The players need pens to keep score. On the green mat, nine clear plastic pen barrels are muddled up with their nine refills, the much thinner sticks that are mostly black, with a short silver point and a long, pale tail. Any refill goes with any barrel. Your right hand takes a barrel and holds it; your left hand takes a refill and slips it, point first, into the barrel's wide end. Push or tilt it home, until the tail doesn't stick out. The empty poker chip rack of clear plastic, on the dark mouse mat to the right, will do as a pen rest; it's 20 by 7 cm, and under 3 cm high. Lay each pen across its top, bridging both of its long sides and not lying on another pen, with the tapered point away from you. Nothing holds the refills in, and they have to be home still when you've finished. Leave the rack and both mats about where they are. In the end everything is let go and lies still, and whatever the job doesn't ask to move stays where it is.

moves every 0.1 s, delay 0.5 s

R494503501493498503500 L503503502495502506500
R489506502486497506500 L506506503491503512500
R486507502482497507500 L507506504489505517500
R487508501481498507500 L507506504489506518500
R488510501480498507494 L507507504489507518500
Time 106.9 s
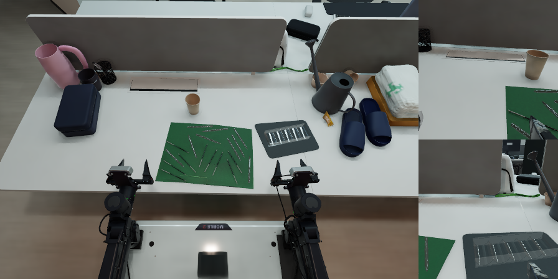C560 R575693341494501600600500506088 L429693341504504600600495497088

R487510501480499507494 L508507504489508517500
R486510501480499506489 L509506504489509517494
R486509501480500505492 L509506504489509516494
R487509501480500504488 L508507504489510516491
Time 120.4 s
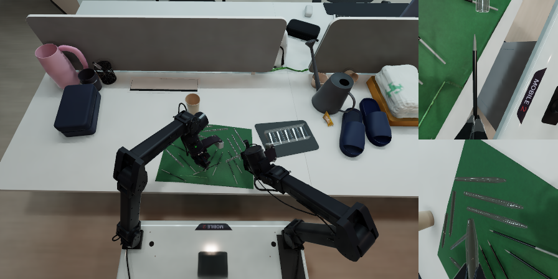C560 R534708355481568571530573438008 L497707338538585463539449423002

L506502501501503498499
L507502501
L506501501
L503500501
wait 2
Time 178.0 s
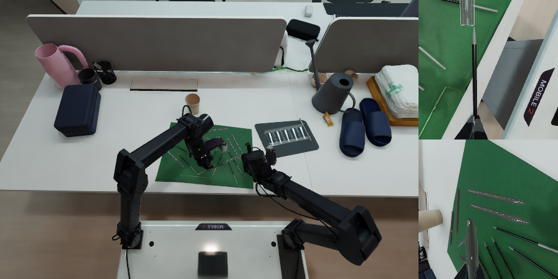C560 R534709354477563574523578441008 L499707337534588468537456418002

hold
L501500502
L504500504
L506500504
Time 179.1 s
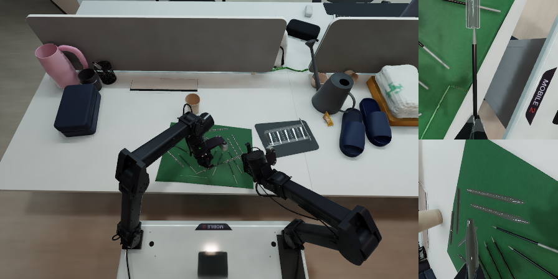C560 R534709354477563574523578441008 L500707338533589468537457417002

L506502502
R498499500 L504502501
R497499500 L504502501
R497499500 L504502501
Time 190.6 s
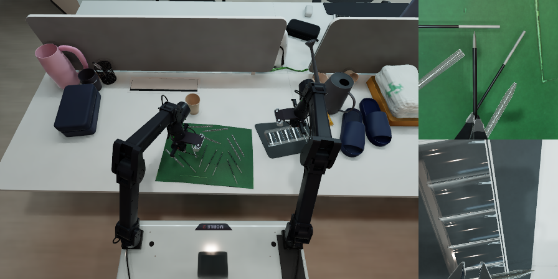C560 R590713392495600505490495599015 L473718361516597483471488405002

R465494491499479499500 L517489475493485500499
R465495491499479498506 L514491479493486500499
R466495491500479498506 L512492481494486500499
R467498491500479498505 L510493485494486499499
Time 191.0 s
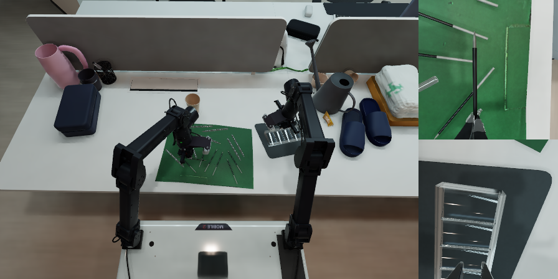C560 R576711389494600503461495592017 L481714351517596478488480403002

R467498492500479498500 L509493488494486499499
R468497492500479498500 L507494492495486498499
R467498492500478498500 L506495493495486498499
R471502492499478497500 L506495494494485497499
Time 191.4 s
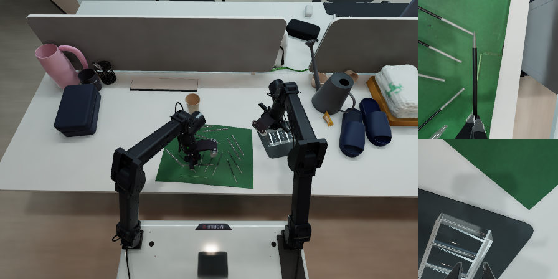C560 R562710387493600501438495578020 L487711342520594474505472404002

R475502493499479497500 L506495494494485497499
R487501495499487498500 L505496496496491498499
R490501496500486498500 L505496497497491498499
R489501496500483498500 L505496496496489497499
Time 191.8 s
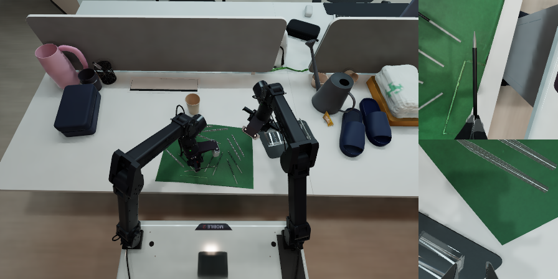C560 R549709384494600500419495559024 L490709338525592471521466408002

R491501497500487498500 L504496497497491497499
R492501497500486498500 L504496497497491497499
R495501497500483497500 L504496497497490497499
R494502497500479497500 L504496498498492498499
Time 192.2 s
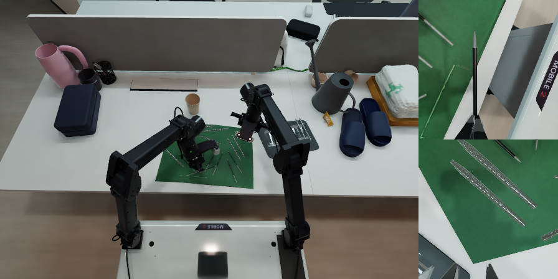C560 R540710382495600499408496539024 L491709336531590469533459415002

R493502497500478497500 L503496500499496498499
R494502497500478498500 L502497501
R496502497500478497500 L501497500
R496502498500478497500 L501498500
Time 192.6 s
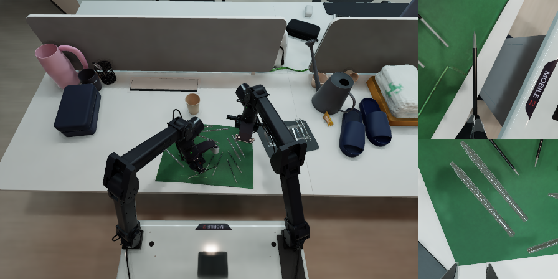C560 R537710382496600498402496522024 L492709334536588469542455421002

R496503498500479497500 L501498500
R497503497500482498500 L501498500
R499503498501484498500
R501502499501490498500
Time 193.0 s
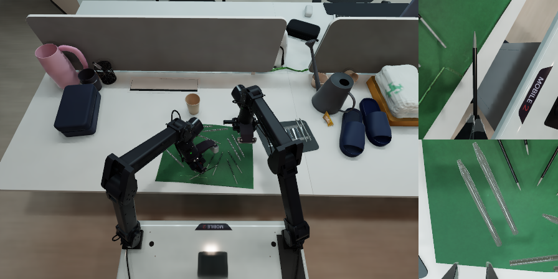C560 R534711381497600498400497499024 L493708334538587469545453424002

R501498500501495499500
R501496500
R501496500
R501497499
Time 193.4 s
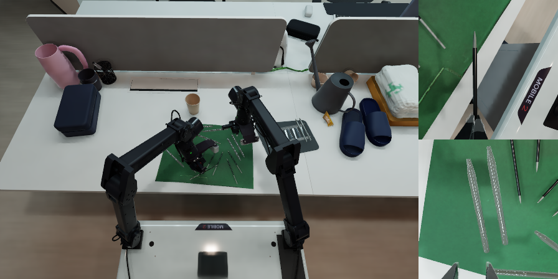C560 R532713380499600497404498472024 L493708334539587469545453424002

R502498499
R502498499
R501498499
R501498500
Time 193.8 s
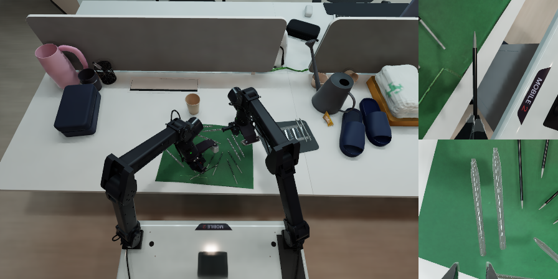C560 R532713380499600497406498466024 L493708334539587470545453424002

hold
hold
hold
hold
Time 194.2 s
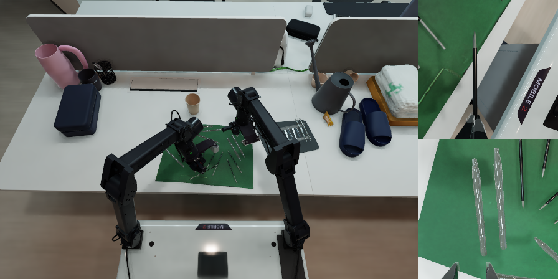C560 R532713380500600497406499466024 L493708334539587470545453424002

R501511492499500499500
R503522484
R502530484498500499500
R501531489499500500500
R500530493499500499500
R500527495499500499500
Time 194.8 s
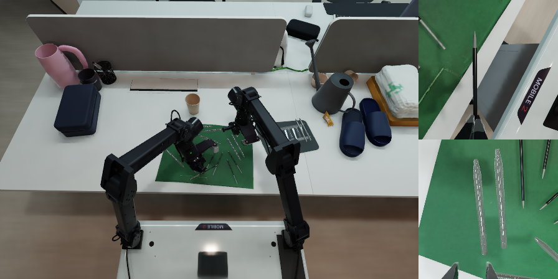C560 R532713380500600497406499466024 L493708334539587470545453424002

R499521498
R500519499
R500515500
R499512501
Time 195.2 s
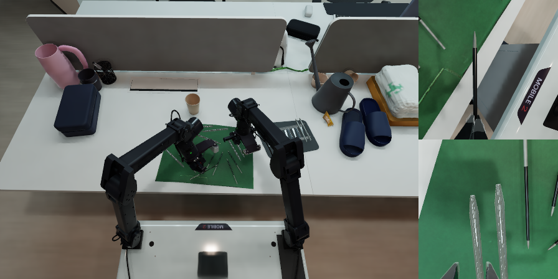C560 R534724373503600493406500465024 L493708334539587470545453424002

R499507501
R500505500
R500504499499501500490
R500504499498501500490
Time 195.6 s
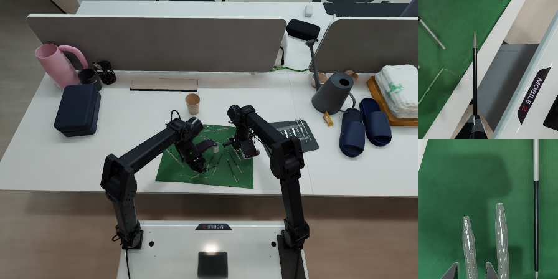C560 R534731371503600492407500464024 L493708334539587470545453424002

R500503499499501500481
R500503499499501500486
R500491498499504500494
R500478497499507500494
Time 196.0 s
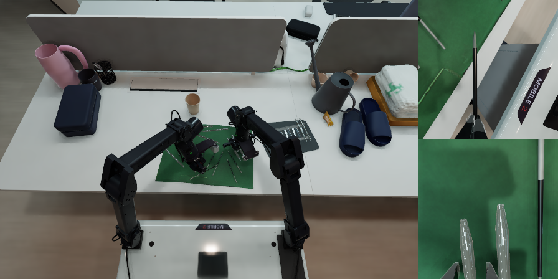C560 R534733372503600493407500464022 L493708334539587470545453424002

R499473495499511500494
R499473493499515500494
R498475491500517501494
R498476490500518501494
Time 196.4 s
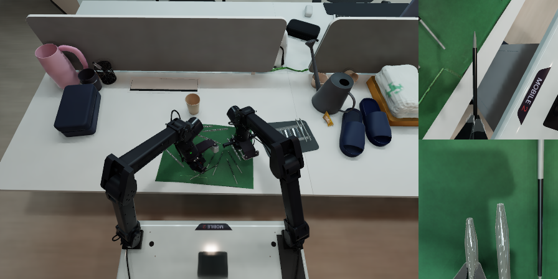C560 R534733372503600493407500464007 L493708334539587470545453424002

R498484493500535499494
R498493496500552497494
R498497499500563496494
R498497499501566496494
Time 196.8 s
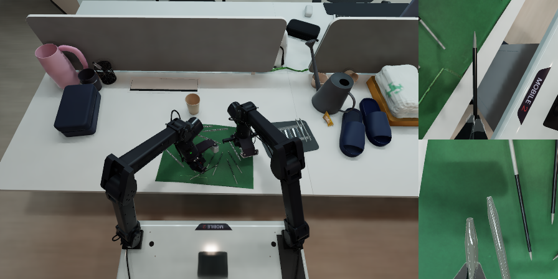C560 R534725370503600491402501479007 L493708334539587470545453424002

R499498499501567496494
R499499499500567496494
R498499500501566496494
R498499500501566496494
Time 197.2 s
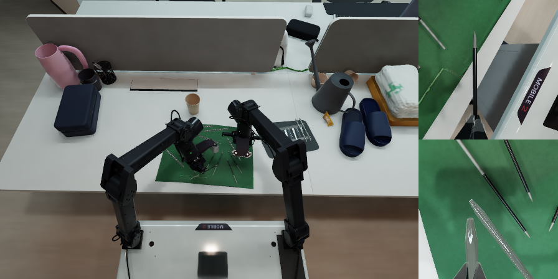C560 R534720368502600491403504525008 L493708334539587470545453424002

R499500500501567496494
R499500501500567496494
R499500500500567496494
R499500500500567496494
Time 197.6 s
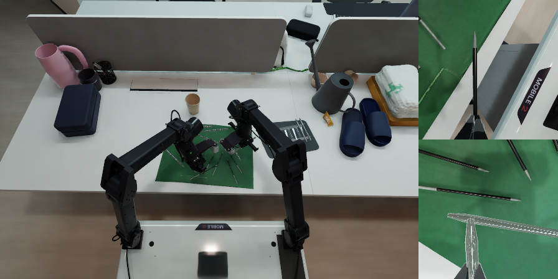C560 R534720368502600491444508582007 L493708334539587470545453424002

R498499500501567496494
R499499501501567496494
R499499501501567496494
R499499501501567496494
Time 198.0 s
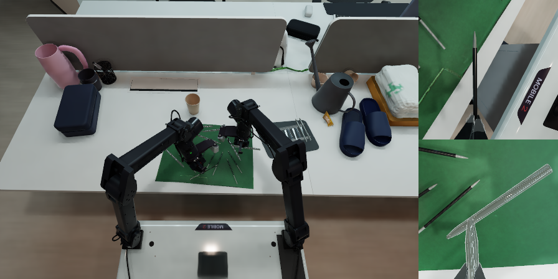C560 R534719368502600491531508595007 L493708334539587470545453424002

R499499501501567496494
R499499501501567496494
R498490495503549504494
R497481488507530510494
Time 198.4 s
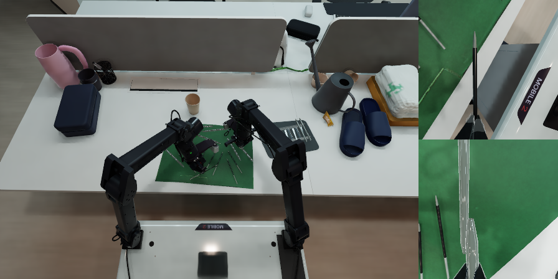C560 R534720368502600491591502542007 L493708334539587470545453424002

R496481494508514509494
R495484498510511510494
R496489494511512512494
R496488494513513514494
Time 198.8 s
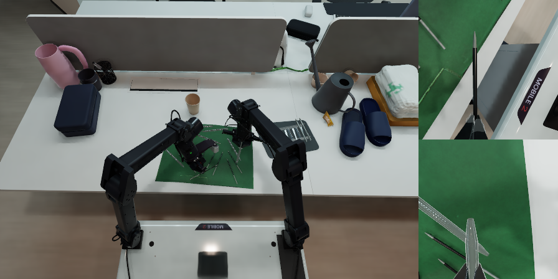C560 R534720367501600491594496465007 L493708334539587470545453424002

R494487500515514514494
R495492503516514514494 L502500502
R495492503516514513494 L504500503
R495491505517514513494 L506500504
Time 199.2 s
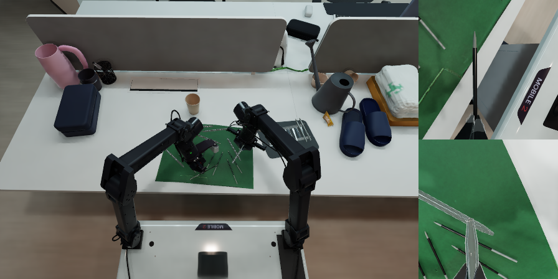C560 R534715362490599500583509445008 L493708334539587470545453424002

R495491505518513513494 L506502504
R496492505519513511494 L506502503
R496491506519514511494 L506501503
R496490506519514510494 L506501503
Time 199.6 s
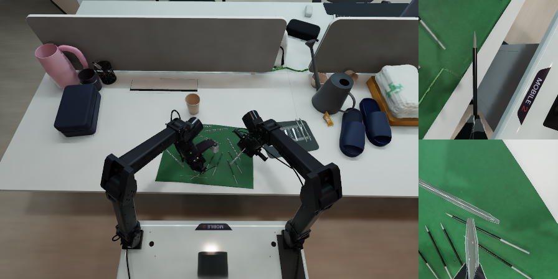C560 R533712359477595519570530435008 L494707334540587470545453424002

R497489506519513509494 L506502503
R497489506518511508494 L506502502
R498490506516510507494 L506502502
R498491507511507505494 L504501501
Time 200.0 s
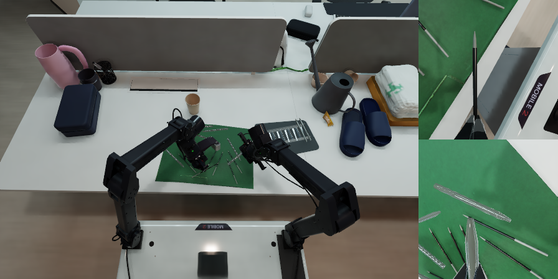C560 R533712357469586540554551433008 L495707336540587470545453424002

R498491507506503503494 L502502500
R498492507504501501494
R499493505503501501494
R499493505503501501494
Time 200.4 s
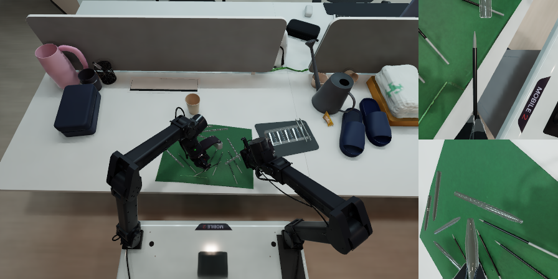C560 R533711356469574560539567437008 L498707337540587470545453424002

R498493505503500501494
R498494504
R499496503
R500498502
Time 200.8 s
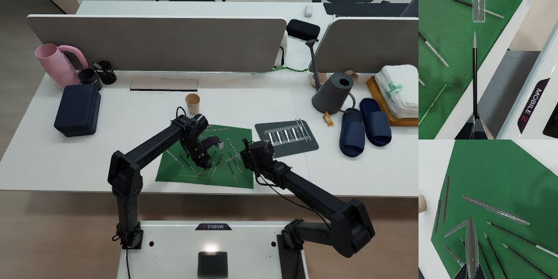C560 R532710357470570564535571439008 L498707338540587470545453424002

hold
hold
hold
hold
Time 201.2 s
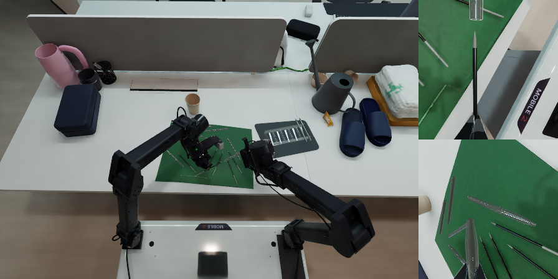C560 R532709358469569566534572440008 L498708337540587470545453424002

L502500502
L505500503
L506500503
L506500503
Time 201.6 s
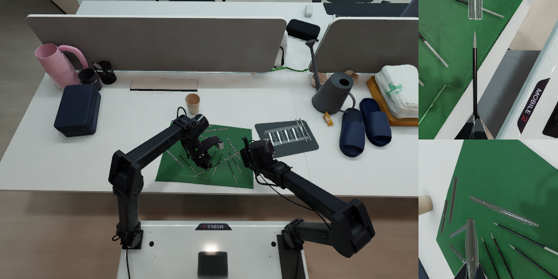C560 R532709358469569566534573440008 L498708337540587470545453424002

L504500502
L503500502
L502500501
L502500502
L504500502
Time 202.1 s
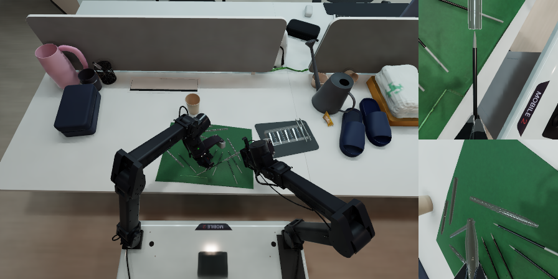C560 R532709358469568566534573441008 L500708339540587470545453424002

L505500503
L504500502
hold
hold
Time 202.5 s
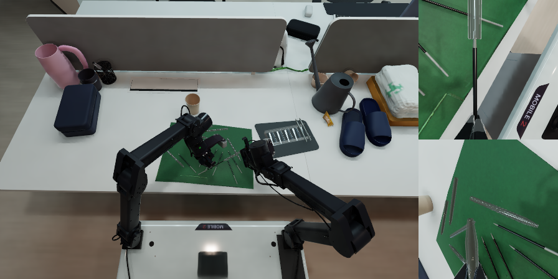C560 R532709358469568566534573441008 L501708339540587470545453424002

hold
L507500504
L514500509
L519501511
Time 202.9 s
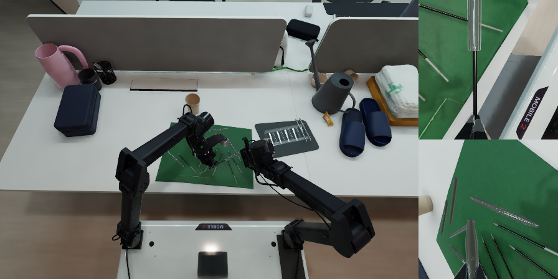C560 R532709358469568566534573441008 L503708340540587470545453424002

L520501511
L515501508
L511501506
L505500504500500501514
L502500502501500501512
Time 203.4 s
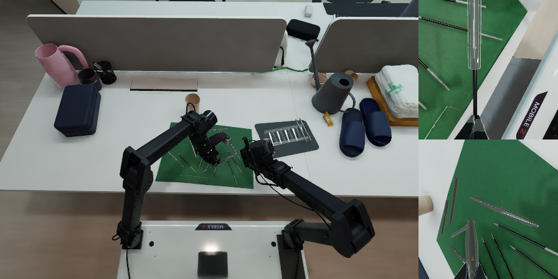C560 R532709358469568566534573441008 L507708342540587470545453424002

L495493502501500501508
L491487504
L481485504502496501500
L472486502502492501500
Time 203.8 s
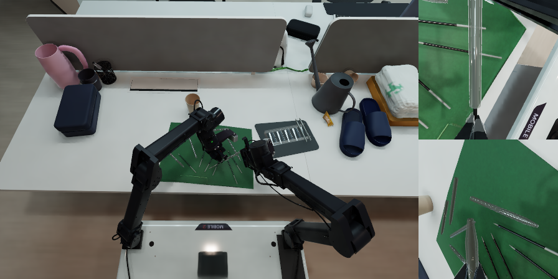C560 R532709358469568566534573441008 L512708346540587470545453424004

R510496505495499506494 L469491503504485502500
R520493511489498512494 L472495505506481502500
R526494513486497515494 L474502508507479503500
R524499510485494515494 L475505510507478504500
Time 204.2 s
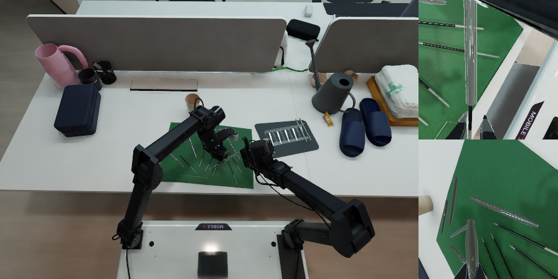C560 R532709358469568566534573441008 L512706346539587469546453424013

R523502508484493516494 L476508511507477504500
R522501509484493516494 L476509511506477504500
R522502509484493516494 L477511511506477505500
R522502508485493516494 L478512511505477505500
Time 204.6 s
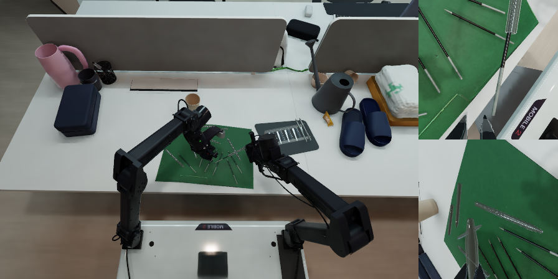C560 R537706362462569561527572435008 L500703345541589479560457433013

R523503507484492517494 L481512511505477505500
R522502507484492517494 L483512511505477505500
R522503507485492517494 L486511510505477506500
R522502506485492518494 L487510509504477506500
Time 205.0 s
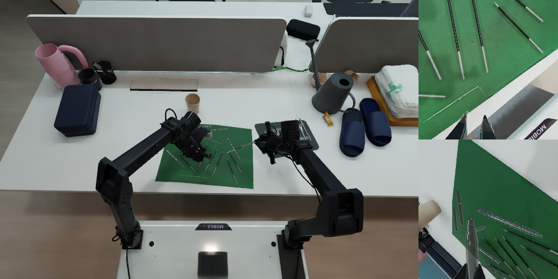C560 R547706368448570548517564425008 L492706346539592493576464447013

R522502506491489514494 L489508508504477506505
R522502505496485510494 L491506507503477506505
R518500504504484502494 L493504507503477506500
R513499502508484496494 L494504506502477506500
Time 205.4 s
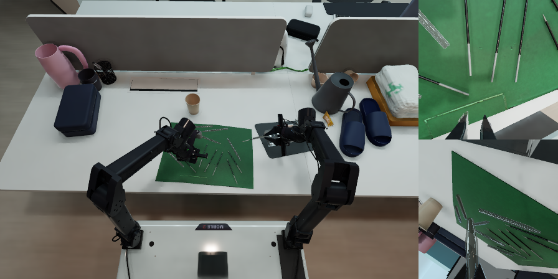C560 R558706375430565530511551414008 L484712349531595508592473472013

R512499502511486492494 L494505505502477506500
R513501502511486490494 L494505504501476507500
R515503502510487489494 L494504504500476507500
R516503503510487488494 L493504504500476507500
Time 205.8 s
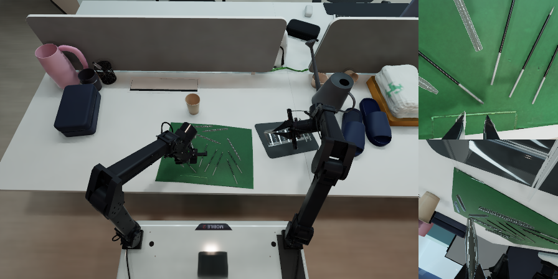C560 R567708381420558516515545412007 L481716350521597516598480494017

R517504504509488487494 L493504504500477507500
R517504504508488486494 L493504504499477507500
R518504504506488485494 L493505503499477507500
R518504504505488485494 L493505502499478507500
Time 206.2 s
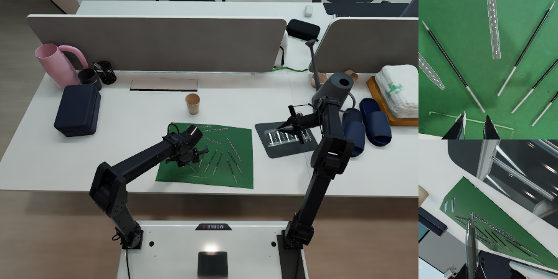C560 R574708385424564511537556426008 L480717351507598520596488523017

R518505504504487485494 L494504501499481506500
R518505504504487484494 L495503502499484505500
R517506504503487484494 L495501502500490504500
R517506504503487484494 L495500502501495503500
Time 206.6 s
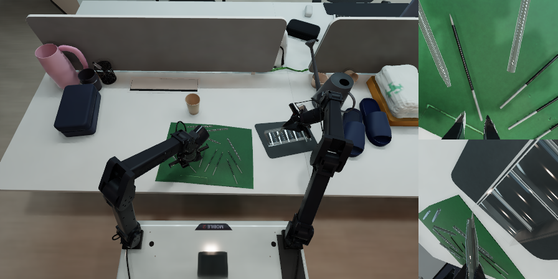C560 R580709388434574511555558440008 L479719351496598519589495546017

R516508503503487484494 L495499502501498502500
R515509502504487484494 L496499502
R514509504505487484494 L496499502
R513508505506487484494 L496499502
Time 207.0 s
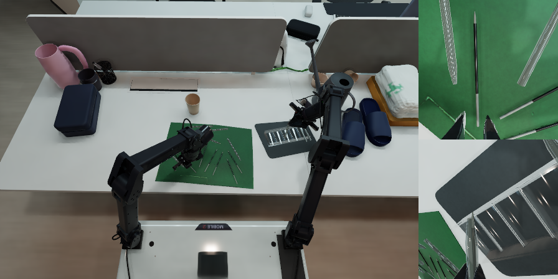C560 R588711393451587510576548457008 L478721352487598513575502567017

R511505504506486484494 L497500502
R510506504506485484494 L498500501
R507508502504484486494
R506509502503484487494
